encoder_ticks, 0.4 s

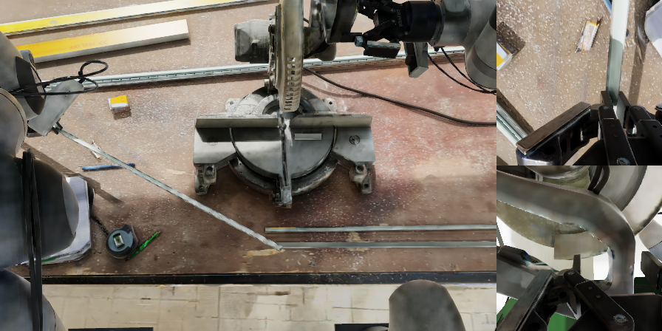R joints 99 -71 -88 -112 22 121 -96, 588 -195 420, 1 100 0, -100 1 0, 65. L joints -25 17 41 -125 -16 137 -33, 533 454 120, -1 0 -100, -87 50 0, 12. Camera 29 -13 1097, 38 0 -93, -2 -100 0
3171,1244,1049,775,2302,3420,953,65,1768,2237,2512,624,1867,3606,1671,12

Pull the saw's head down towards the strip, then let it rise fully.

3171,1244,1049,775,2302,3420,953,64,1745,2210,2531,608,1892,3599,1643,0
